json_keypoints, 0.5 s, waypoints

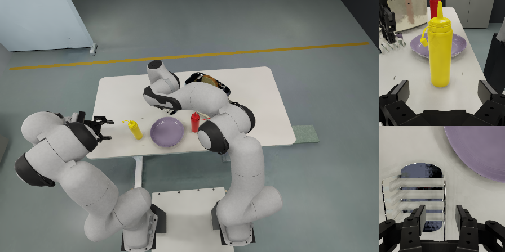R 605 105 54, 0 0 -100, -65 76 0, 38. L 427 380 104, 0 -93 -37, -100 0 1, 85. Camera -82 -31 1036, 48 -1 -88, -5 -100 -2
{"right": {"points": [605.5, 104.6, 174.4, 624.0, 82.5, 54.4, 586.5, 126.5, 54.4]}, "left": {"points": [426.5, 491.0, 149.0, 374.1, 379.6, 104.4, 479.1, 379.9, 103.8]}}

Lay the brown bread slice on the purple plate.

{"right": {"points": [607.5, 91.8, 250.2, 626.2, 70.0, 130.1, 588.4, 113.8, 130.2]}, "left": {"points": [426.6, 491.0, 149.1, 373.9, 379.6, 104.6, 478.9, 379.8, 103.9]}}
